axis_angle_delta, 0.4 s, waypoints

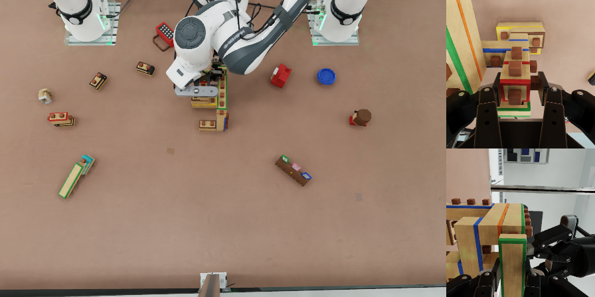R 302 9 177, 97 -26 1, 0 1 100, 31. L 352 -35 180, -26 1 -97, -3 -100 -1, 43. Camera 885 16 1050, -32 2 -95, 1 100 2

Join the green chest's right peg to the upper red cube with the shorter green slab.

right position: 0.4 0.4 -0.1; rotation: 0.25 0.09 -0.96 0.4; gripper: 0.0
left position: 0.0 0.0 0.0; rotation: -0.27 -0.58 0.77 0.1; gripper: 0.3
